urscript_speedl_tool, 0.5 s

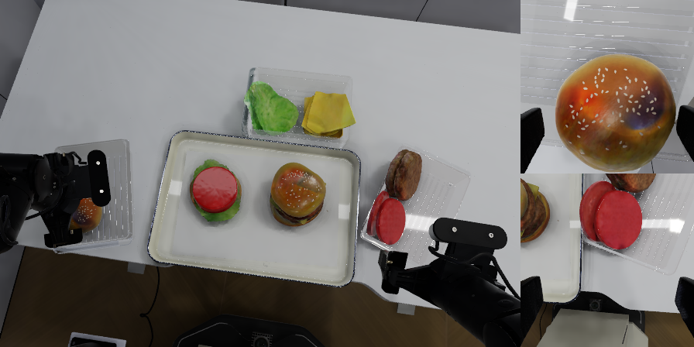R 225 592 55, -9 91 41, 98 15 -12, 99. L -333 693 166, -15 99 8, 19 11 -98, 99. Camera 755, 0 95 31, 100 0 0

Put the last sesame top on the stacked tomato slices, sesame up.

speedl(in_tool([0.000, 0.000, 0.000, 0.00, 0.00, 0.00]), a=5) # right
rq_move(0) # right
speedl(in_tool([0.005, 0.002, 0.023, -0.07, -0.14, 0.02]), a=5) # left
rq_move(0) # left
